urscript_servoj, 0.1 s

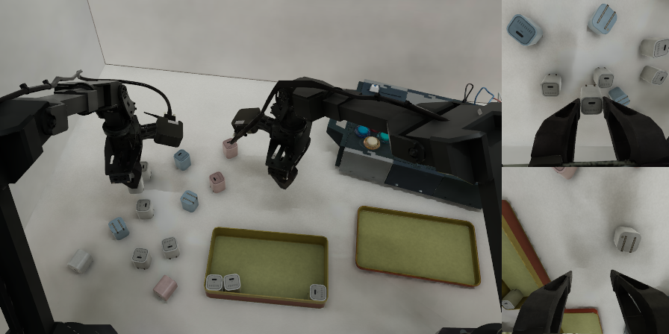R joints 32 39 -9 3 64 -37, 389 -30 69, -11 1 -99, 92 -37 -10, 52. L joints -3 22 18 0 57 81, 370 280 84, -14 1 -99, -99 -10 14, 29. Camera -110 44 820, 57 0 -82, 0 -100 0
servoj([0.5563, 0.6799, -0.1484, 0.0487, 1.1155, -0.6409]) # right
rq_move(58) # right
servoj([-0.0477, 0.3884, 0.3115, -0.0084, 0.9934, 1.4100]) # left
rq_move(144) # left

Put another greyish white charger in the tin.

servoj([0.5456, 0.7579, -0.3105, 0.0130, 1.1449, -0.5925]) # right
rq_move(57) # right
servoj([-0.1309, 0.3360, 0.3688, -0.0194, 1.0057, 1.3616]) # left
rq_move(197) # left
